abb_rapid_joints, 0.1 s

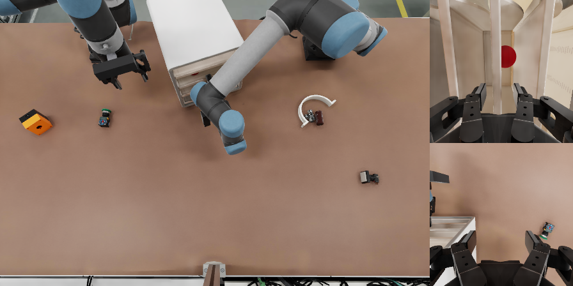R joints -160 -87 88 -90 -90 1, 431 -224 363, -1 0 -100, 34 -94 0, 68. L joints -231 -36 64 -24 -161 92, 301 -3 167, -94 -33 2, 3 -2 100, 39. Camera 834 32 938, -34 -2 -94, 0 100 -2
T_ROB_R: MoveAbsJ [-159.6,-87.3,87.9,-90.3,-90.1,0.8], vmax, fine, tool0;
T_ROB_R: g_MoveTo 67.9;
T_ROB_L: MoveAbsJ [-231.1,-36.0,63.8,-24.1,-160.6,92.0], vmax, fine, tool0;
T_ROB_L: g_MoveTo 38.6;

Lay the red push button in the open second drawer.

T_ROB_R: g_MoveTo 67.7;
T_ROB_L: MoveAbsJ [-230.3,-34.9,62.5,-23.7,-160.0,91.7], vmax, fine, tool0;
T_ROB_L: g_MoveTo 42.7;
